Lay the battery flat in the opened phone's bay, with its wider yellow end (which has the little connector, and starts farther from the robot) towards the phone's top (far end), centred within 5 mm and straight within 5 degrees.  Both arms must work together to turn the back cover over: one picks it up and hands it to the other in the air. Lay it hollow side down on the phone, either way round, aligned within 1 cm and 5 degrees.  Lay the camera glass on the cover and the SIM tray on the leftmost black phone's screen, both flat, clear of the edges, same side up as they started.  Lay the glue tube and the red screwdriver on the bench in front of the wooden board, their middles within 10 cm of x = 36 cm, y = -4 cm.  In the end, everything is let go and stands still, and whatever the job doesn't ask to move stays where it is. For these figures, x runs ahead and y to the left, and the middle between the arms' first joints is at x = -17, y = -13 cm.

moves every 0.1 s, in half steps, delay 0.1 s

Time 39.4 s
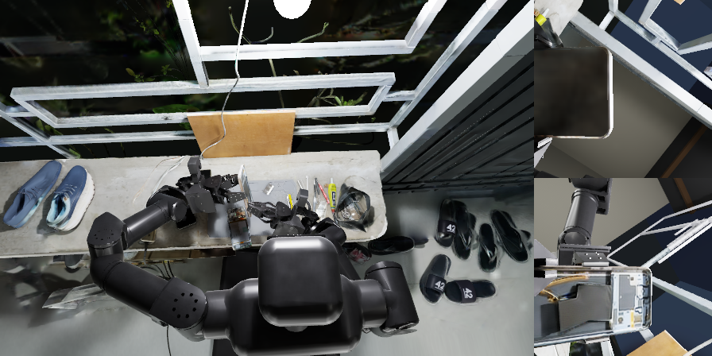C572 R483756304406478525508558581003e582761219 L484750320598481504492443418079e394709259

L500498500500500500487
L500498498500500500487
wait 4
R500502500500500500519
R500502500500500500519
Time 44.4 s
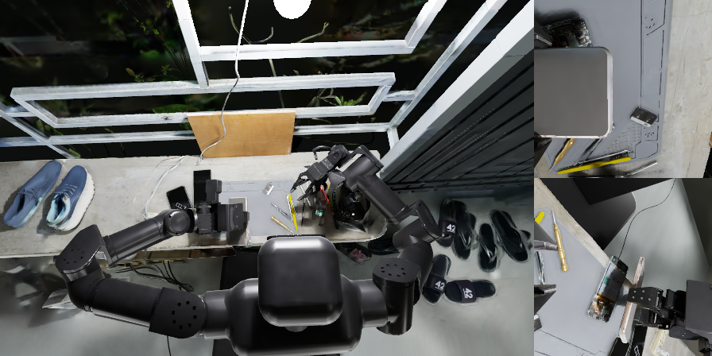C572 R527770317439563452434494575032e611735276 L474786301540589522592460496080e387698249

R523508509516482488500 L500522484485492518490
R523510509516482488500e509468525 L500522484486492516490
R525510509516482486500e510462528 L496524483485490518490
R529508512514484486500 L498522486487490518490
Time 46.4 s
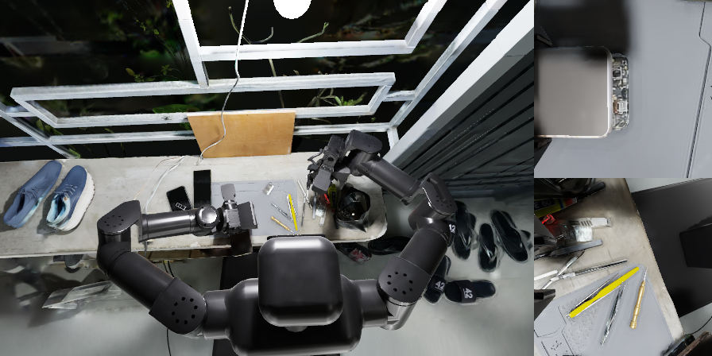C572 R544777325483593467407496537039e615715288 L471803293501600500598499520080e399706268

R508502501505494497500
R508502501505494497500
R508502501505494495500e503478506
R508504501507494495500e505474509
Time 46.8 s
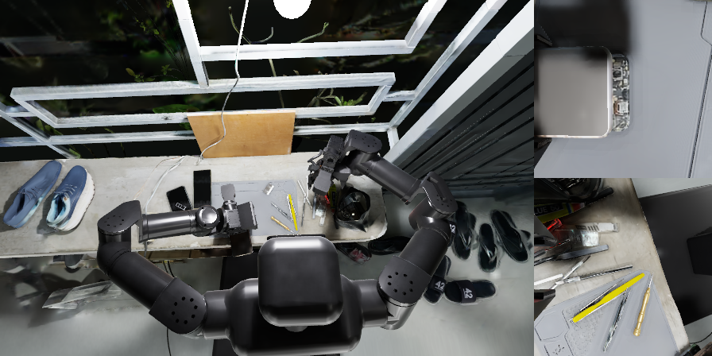C572 R546777326486594470406497534039e615714289 L471804293501600500598499520080e399706268

R512502502507492495500
R512502502505492495500
R510502501505494495500
R508502501505494497500
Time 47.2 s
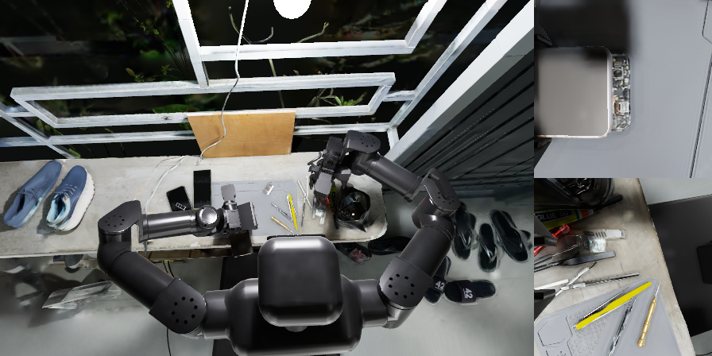C572 R548778326491596473405500530039e615711290 L471804293501600500598499520080e399706268

hold
Re501490504
Re501490504
hold
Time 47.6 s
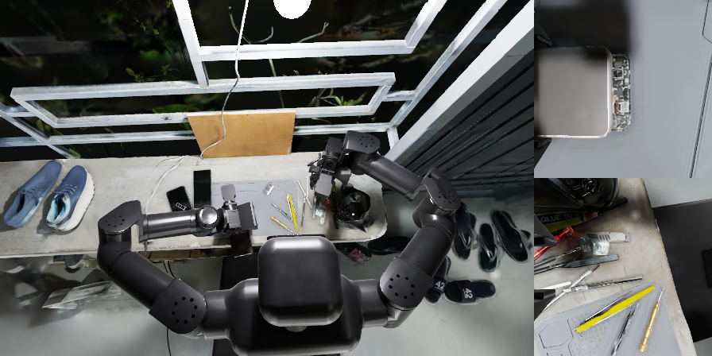C572 R548778326493596474404500528039e616710290 L471804293501600500598499520080e399706268

hold
hold
L498502512
L497506522
L494506527
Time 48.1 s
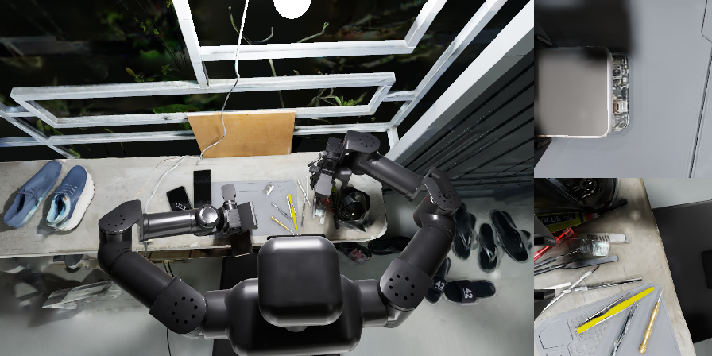C572 R549778326493596474404500528039e616710290 L471805294501600500598499520080e399706269

L496504530
L497504520
L499506510
L500506502
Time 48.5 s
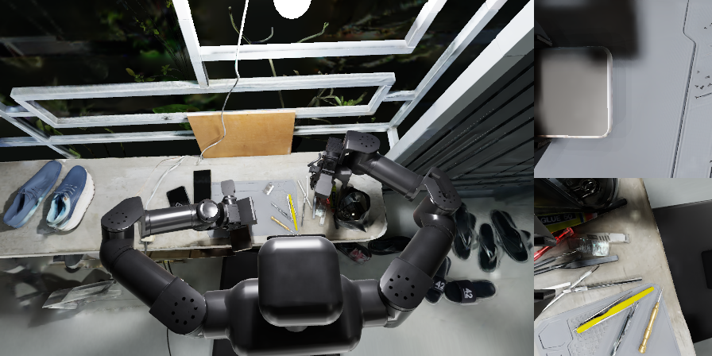C572 R549778326493596474404500528039e616710290 L470806298501600500598499520080e400707271

L500508500
L500504500500500502514
L500502500500500502512
L500500500500500500510
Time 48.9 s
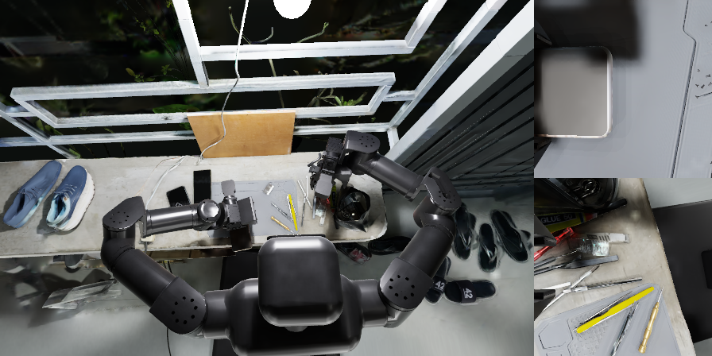C572 R549778326493596474404500528039e616710290 L470807298500600500598500520088e401707271

hold
hold
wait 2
L498476500
L498452500
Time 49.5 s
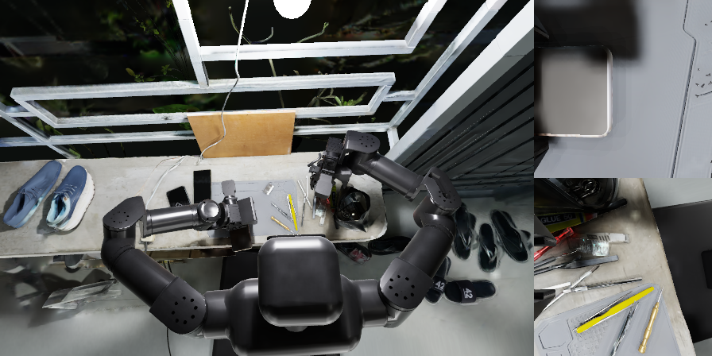C572 R549778326493596474404500528039e616710290 L470806298500600500598500520090e401706271

L501424504502500500467
L503408505502500500467
L505440505502500498474
L505478505502500498491
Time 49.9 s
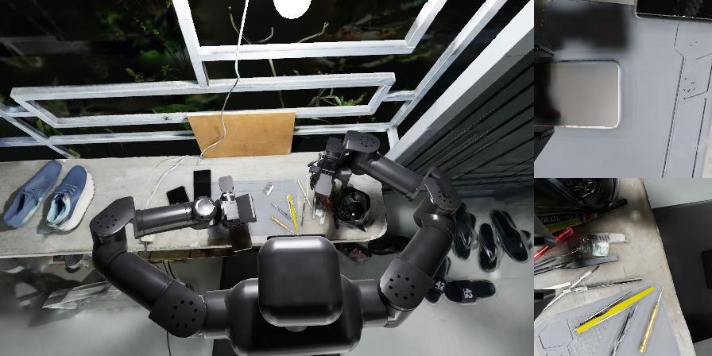C572 R549778326493596474404500528039e616710290 L470793298500600500598500520062e398701269

hold
hold
hold
L503500510500496500500e503502505
L511508540504490503500e518512519
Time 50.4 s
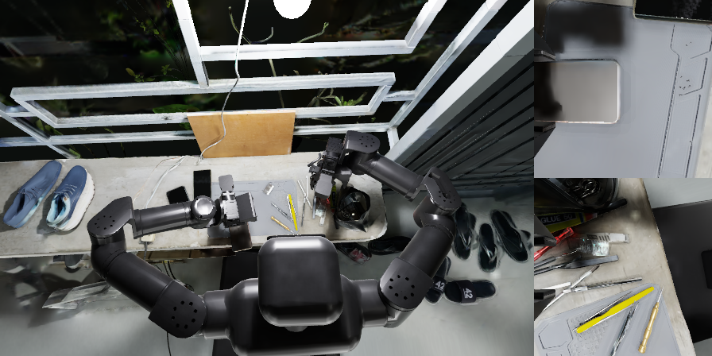C572 R549778326493596474404500528039e616710290 L470792298500600500598500521057e398701269

L526516578509480505500e535528537
L540520602514468504500e554542550
L557522615514458502500e568556552
L569524612510452499500e582568550
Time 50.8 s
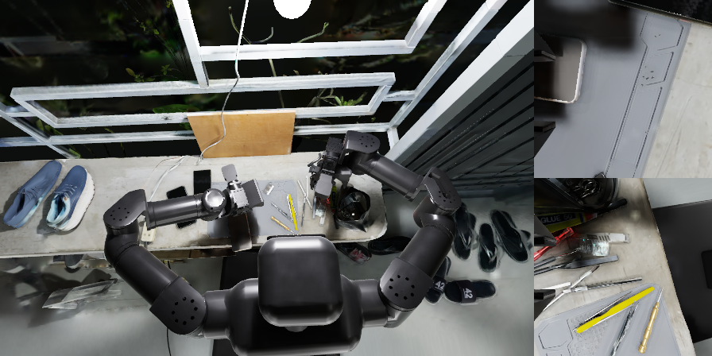C572 R549778326493596474404500528039e616710290 L477796317496600508591501542057e408709277

L581524598505446495500e591574543
L580526576499444492500e595574531
L578526549493444491500e590570518
L567526527489450490500e582560509
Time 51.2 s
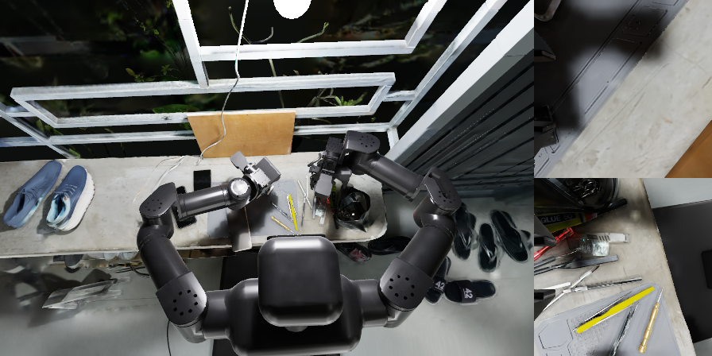C572 R549778326493596474404500528039e616710290 L491800332496600507572498569057e423721284

L553522513489462490500e564546501
L532516504491476495500e538528499
L514506502496490497500e518512500
L504500501
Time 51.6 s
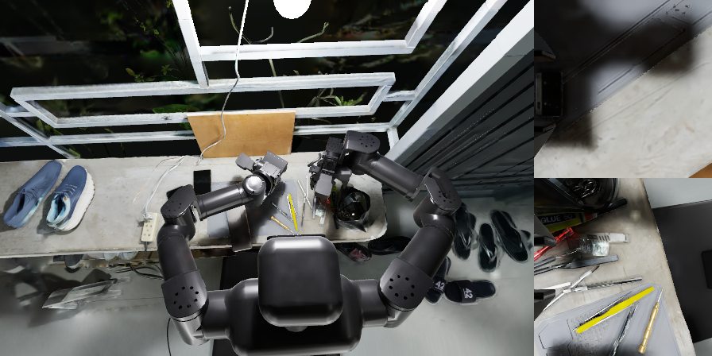C572 R549778326493596474404500528039e616710290 L501804334500600500554500584057e434729285

hold
hold
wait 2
L500504502
L500508502
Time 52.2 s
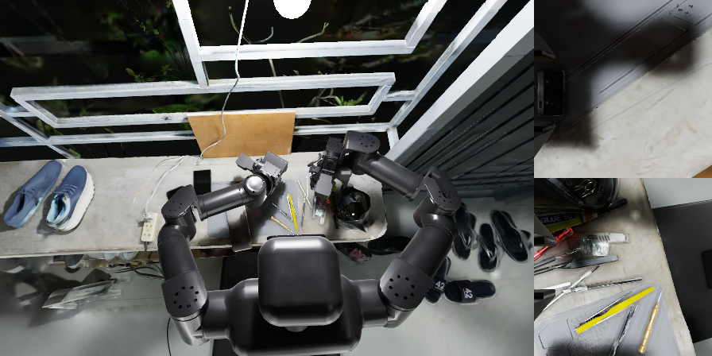C572 R549778326493596474404500528039e616710290 L501804334500600501554499584057e434729285

L500510500
L502510498e504482513
L504510499e504478515
L502508500
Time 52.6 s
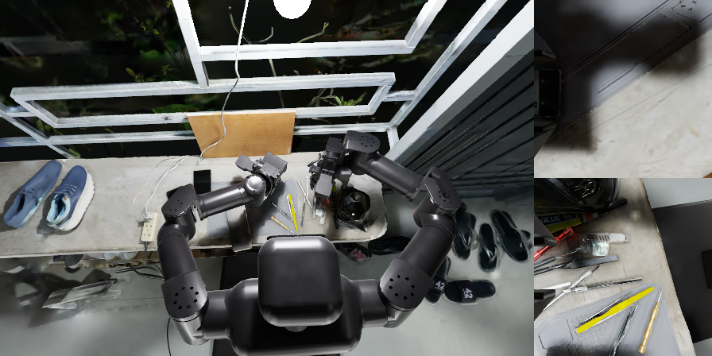C572 R549778326493596474404500528039e616710290 L501806334501600501553499585057e435728285

L502508498
L503508496
L503508496
L503510496
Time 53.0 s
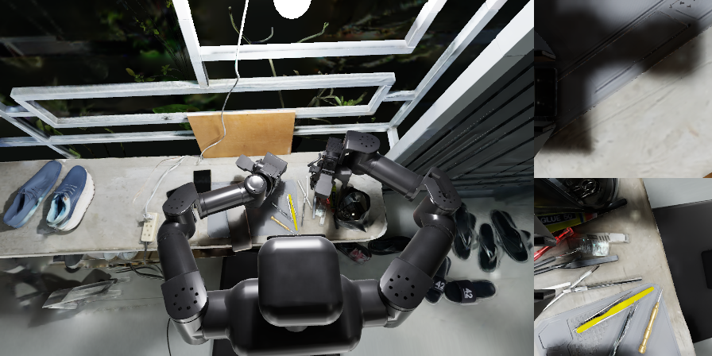C572 R549778326493596474404500528039e616710290 L501807335500600501553499585057e435727286

L505510497
L505510497e505494505
L500500500
L500500500
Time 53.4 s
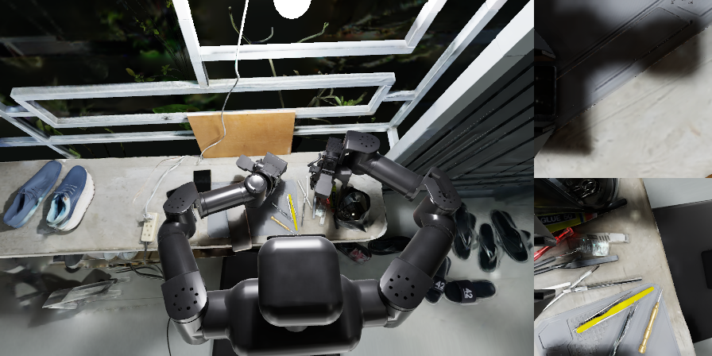C572 R549778326493596474404500528039e616710290 L501807335501600501553499585058e435727286

hold
hold
L502498498500500500490
L502496498500500500490
L502498498500500500478
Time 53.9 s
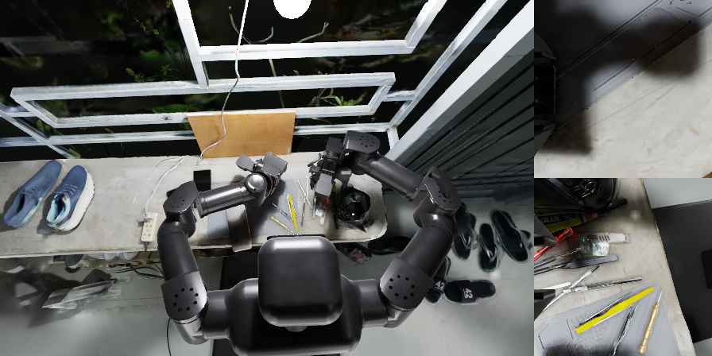C572 R549778326493596474404500528039e616710290 L501807335501600501553499585050e435726287

L500500498500500500483
L500500500500500500488
L500500500500500500488
L500500500500500500488
L500484500
L500468500
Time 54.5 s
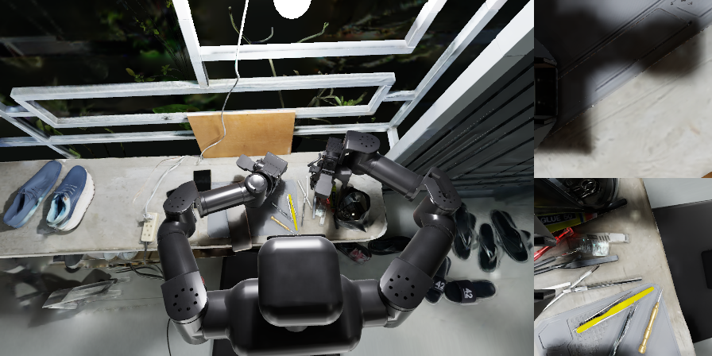C572 R549778326493596474404500528039e616710290 L501806335500600501553499585045e435725287

L500430502
L502400502
L505428507
L503474505
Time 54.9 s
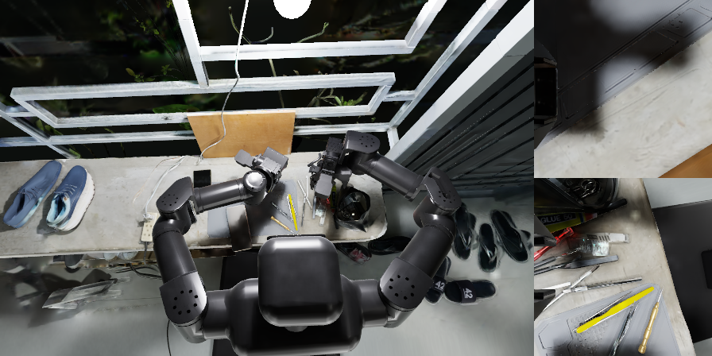C572 R549778326493596474404500528039e616710290 L501792335501600501554499584045e432721289

hold
hold
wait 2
L493504493500498500490e493502495
L471514474500494500490e472508484
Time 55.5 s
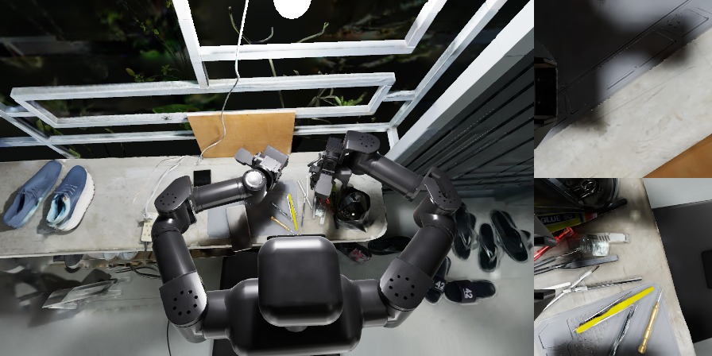C572 R549778326493596474404500528039e616710290 L500792334501600501553499585045e430721287

L445528446500488502490e448516467
L426534419500484502490e428520450
L419532396500482500490e420518437
L417524382500480500490e417512428
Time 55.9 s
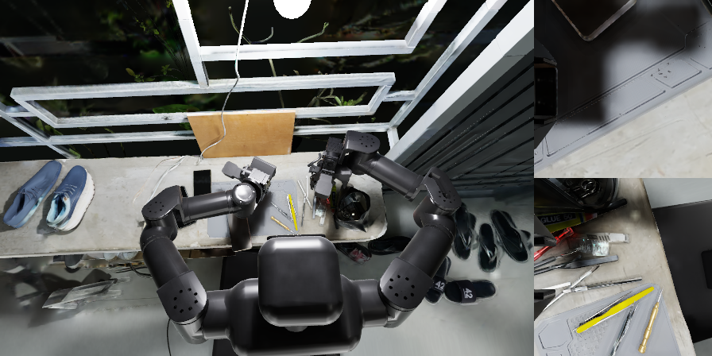C572 R549778326493596474404500528039e616710290 L486798321499600502542499591045e419723279

L424512377498480500490e424506425
L437500384496482497490e435500430
L454494409498486498490e449494443
L473492444500492498490e470496466
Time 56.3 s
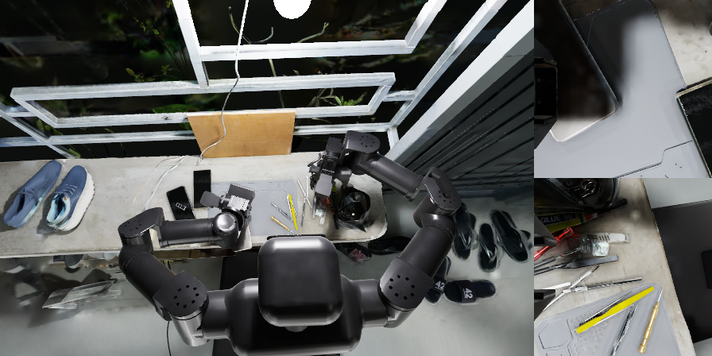C572 R549778326493596474404500528039e616710290 L471799299499600500529500596045e406724267

L493496475e488498486
L499498496
hold
hold
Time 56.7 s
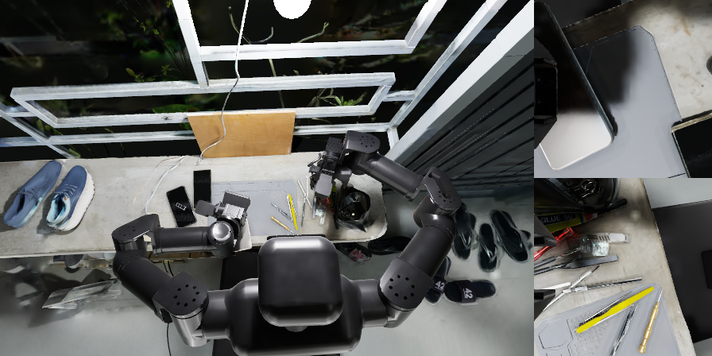C572 R549778326493596474404500528039e616710290 L470798296500600500528500596045e403724263

hold
L502510500
L504520499
L505520497
L504514499
L502506500500500500514
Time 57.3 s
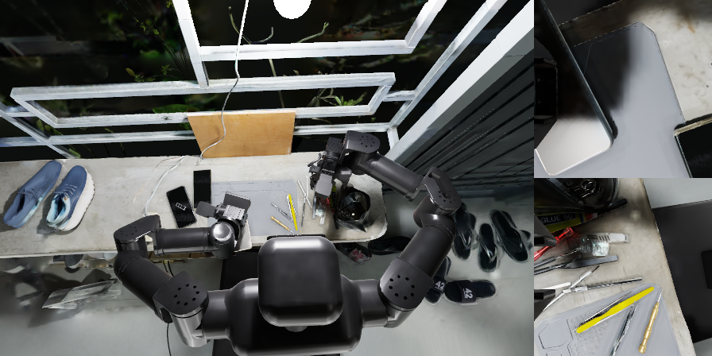C572 R549778326493596474404500528039e616710290 L471801295500600501528499596045e403724263

L502502500498500500512
L502500500500500500509
hold
hold
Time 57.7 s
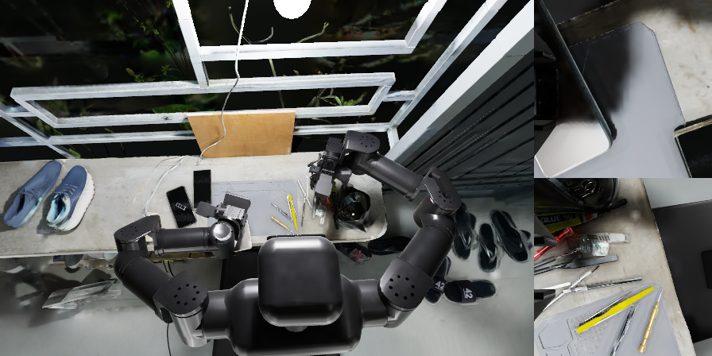C572 R549778326493596474404500528039e616710290 L471802295500600500528500596055e404725263

hold
hold
L502484500
L500468500
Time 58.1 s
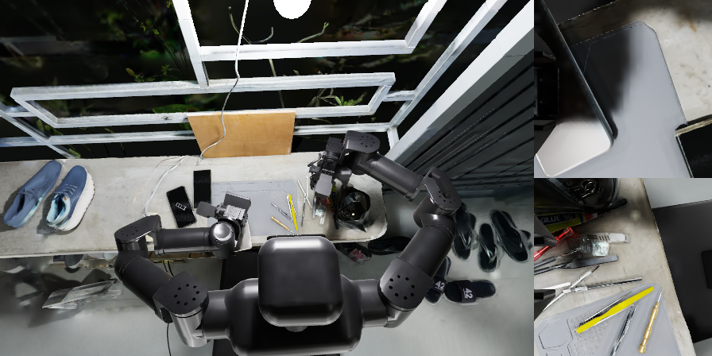C572 R549778326493596474404500528039e616710290 L471801295500600500528500596055e403724263

L479444493500500500534
L454428484500500500534e452436481
L444420480500500500525e446424468
L448418481502500500509
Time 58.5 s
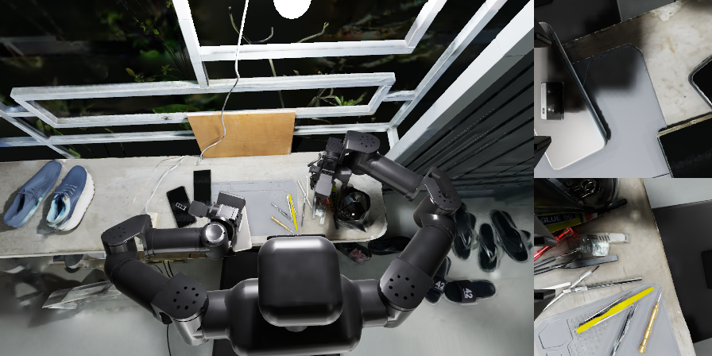C572 R549778326493596474404500528039e616709290 L464788293500600500528500596088e397716261

L469450488
L492482497
hold
hold
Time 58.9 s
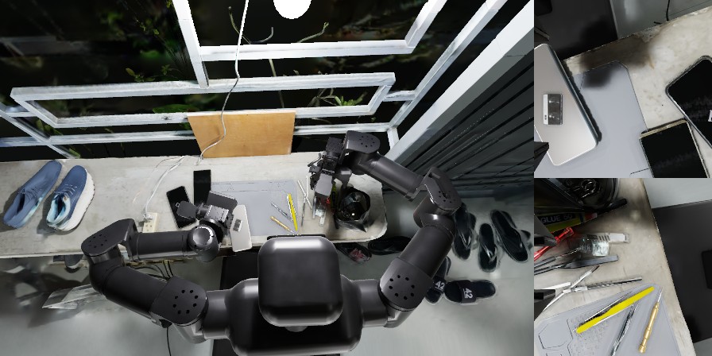C572 R549778326493596474404500528039e615709291 L460782291500600501528500596090e393710257

hold
R499508504e495500503
R498530512502494502500e486496512
R505556523504488503500e475492523
R520574529504482501500e464488529
R540578532502480498500e457482532
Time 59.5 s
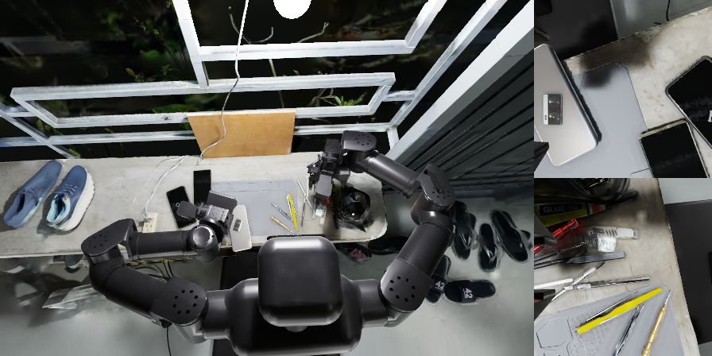C572 R548785329491597475402496521039e612708293 L460782291500600500528500596090e393710257

R560570531501480496500e455478534
R579552531501482492500e457474530
R585532530499484490500e462474525
R575514524499488490500e469478520
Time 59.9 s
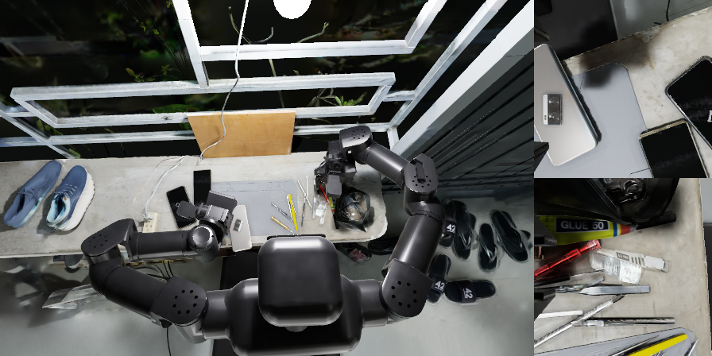C572 R561798334496596474400497505039e604704299 L460782291500600500528500596090e393710257

R552504517499494492500e480484513
R525500509e491492505
R507500505
hold
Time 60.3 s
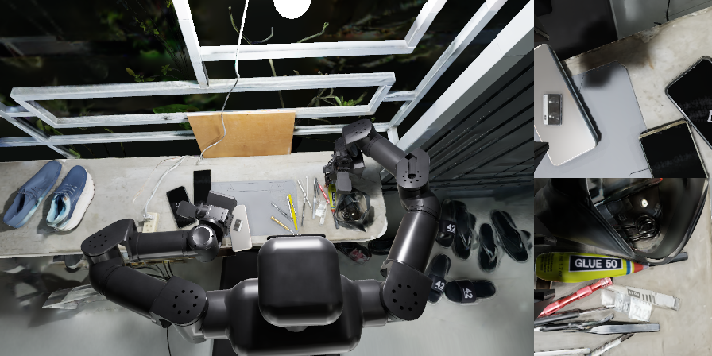C572 R567799336500596474400500503039e600703301 L460782291500600500528500596090e393710257

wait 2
R502520500
R502540498500498500500
R501536494
R499520496
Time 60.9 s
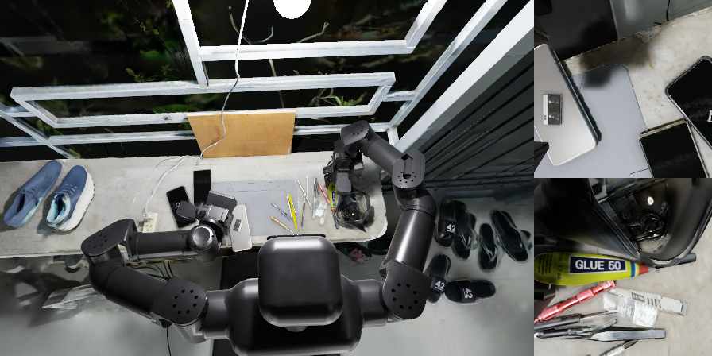C572 R567803336500597474400501502039e598704302 L460782291500600500528500596090e393710257

R500512500
R500512500
R500508500500500500478
R500506500500500500478
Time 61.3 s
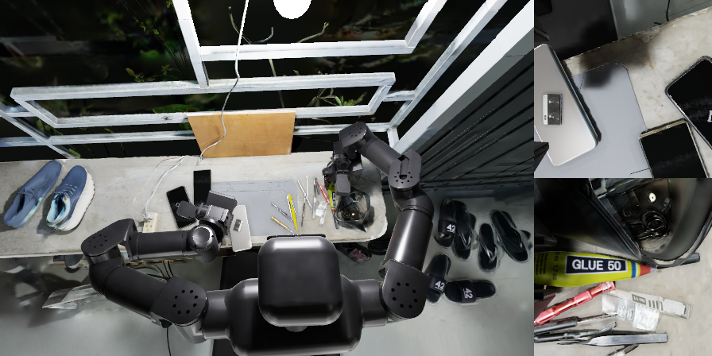C572 R567805336499596474400500501034e597706302 L460782291500600500528500596090e393710257

R502506498500500498484
R502508498500500498487
R502508498500500498487
R502508498500500500487
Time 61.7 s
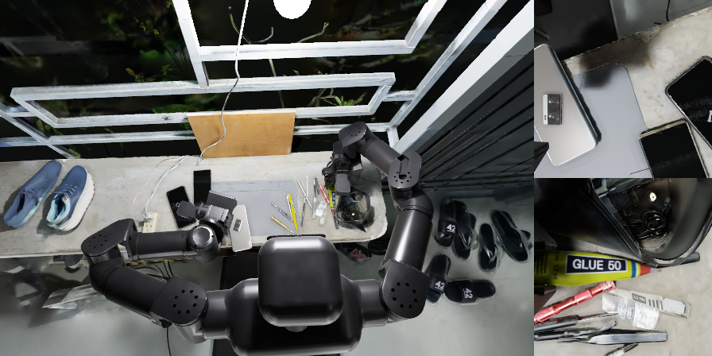C572 R567805336500596474400500501032e597706302 L460782291500600500528500596090e393710257

R502490498
R502474498
R488434498
R474402500
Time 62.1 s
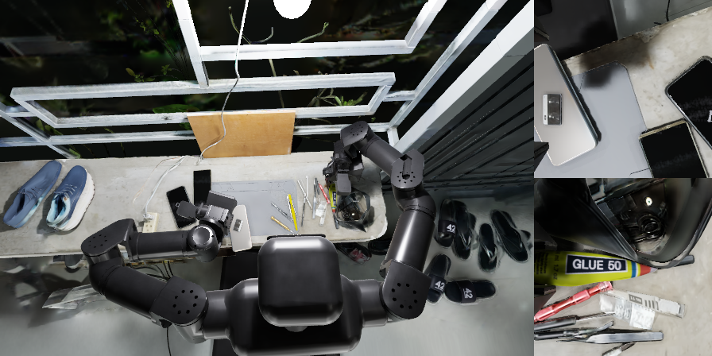C572 R567801336500596473400501501032e599704302 L460782291500600500528500596090e393710257

R477432503
R494474503
hold
hold
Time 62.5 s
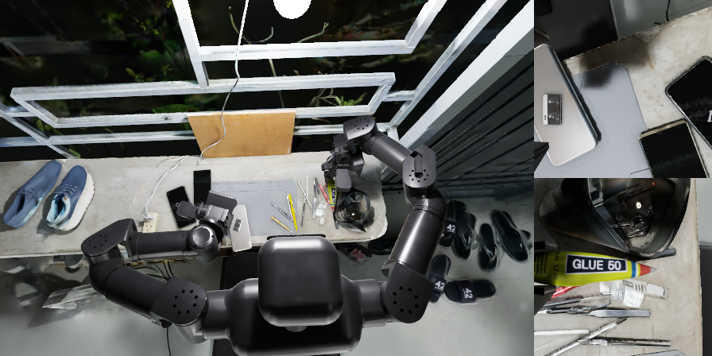C572 R564791336500596474400500501032e602698301 L460782291500600500528500596090e393710257

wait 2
R483502504500510500490
R467504506500520500490
R447508507500528500490
R434510507500534500490
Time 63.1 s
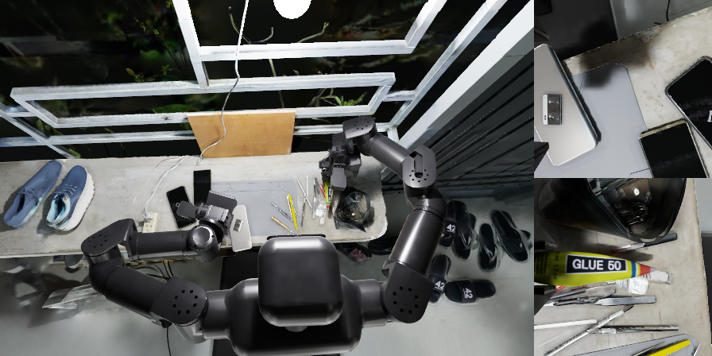C572 R559791338497597474401500515032e602698301 L460782291500600500528500596090e393710257

R428510506500536500490
R428508506500536500490
R428508506500536502490
R428508506498536502490
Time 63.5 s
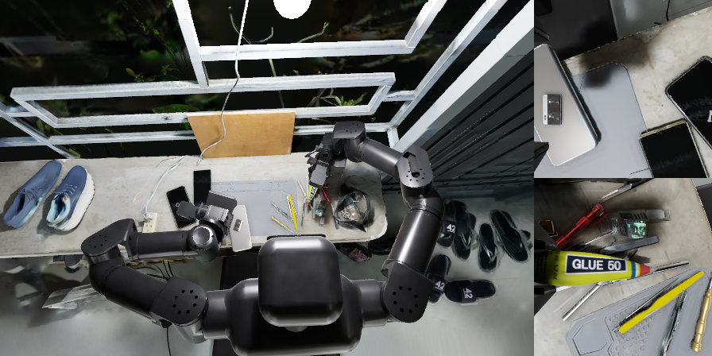C572 R547793340491597477408501538032e601699302 L460782291500600500528500596090e393710257

R428508506498538502490
R426508508500538502490
R426508506500536502490
R426508506500536502490
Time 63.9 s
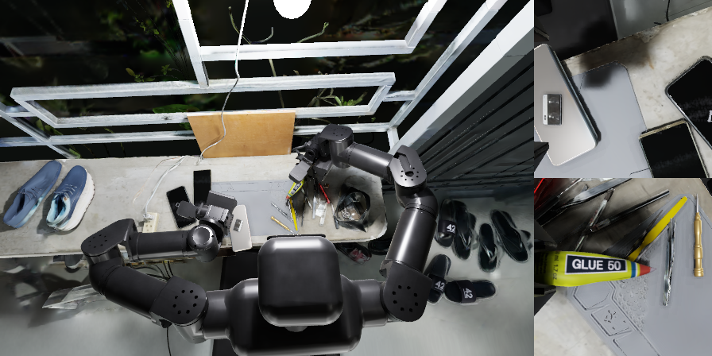C572 R532795343484597480424501565032e596701303 L460782291500600500528500596090e393710257

R424508508500536502490
R424508508500536500490
R424508508500536500490
R425508506500536502490
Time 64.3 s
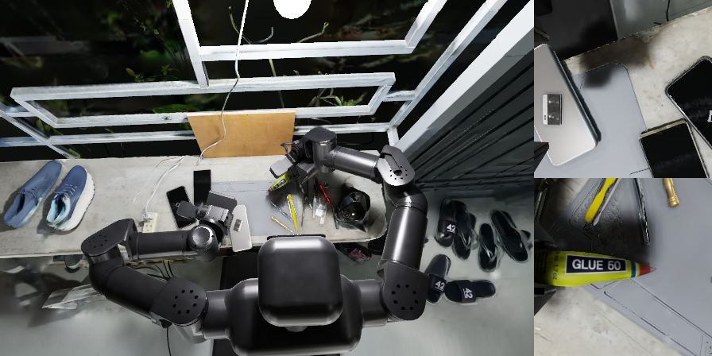C572 R518796345479597486445500583032e588703305 L460782291500600500528500596090e393710257

R426508508500536502490
R428508510498538502490
R428506510500538502490
R430508511500536502490
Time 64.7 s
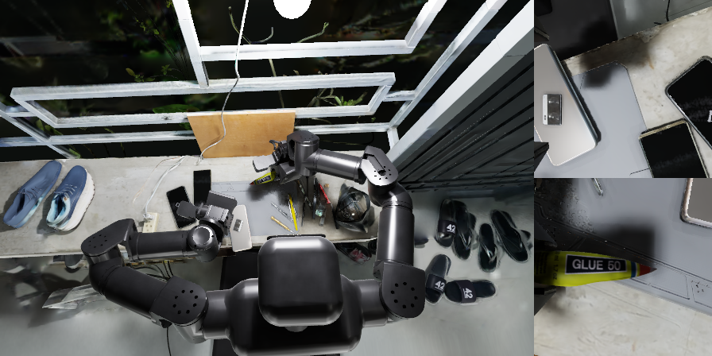C572 R506798347476597491466500594032e579706306 L460782291500600500528500596090e393710257

R453504504498522502490
R461506505500520502490
R464506509500522500490
R459506502498520500490
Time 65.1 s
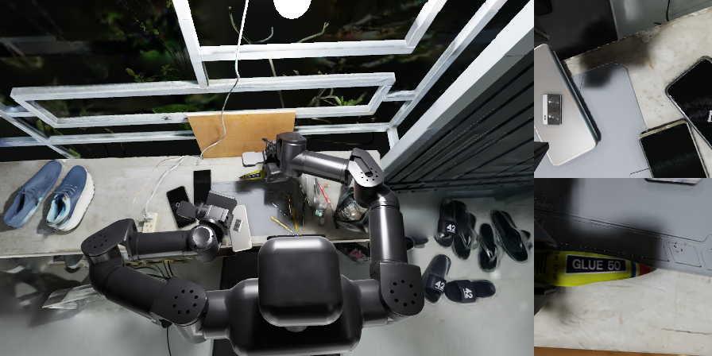C572 R496799349475597496486500599032e570710305 L460782291500600500528500596090e393710257

R471504502500514502490
R482510502500508502490
R490516503500506500490
R490518501500506500490
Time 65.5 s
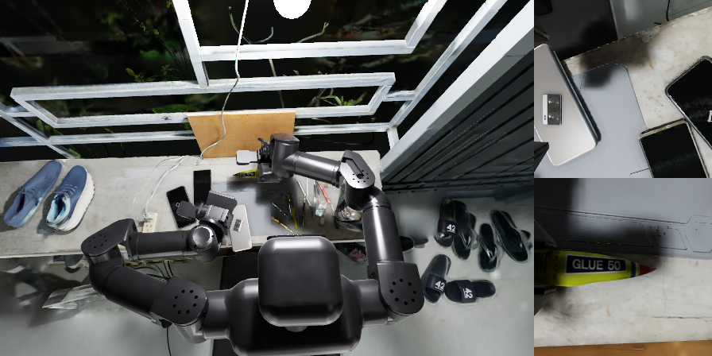C572 R492801350474597498493500600032e565712305 L460782291500600500528500596090e393710257

R492514501
R494510499
R496508499e497516494
R498510500e497518494
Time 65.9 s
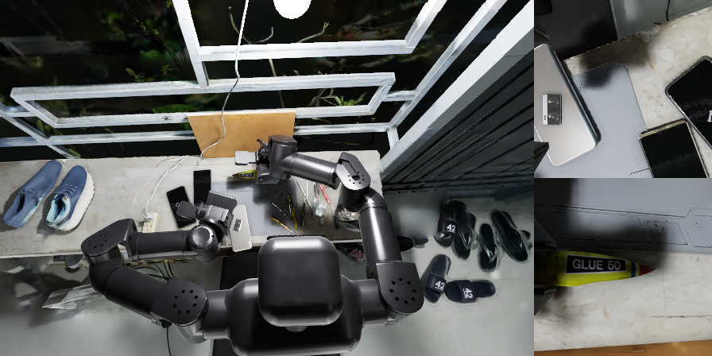C572 R491803350475597499494500600032e563714304 L460782291500600500528500596090e393710257

R498514498
R498514500
R498508500
hold
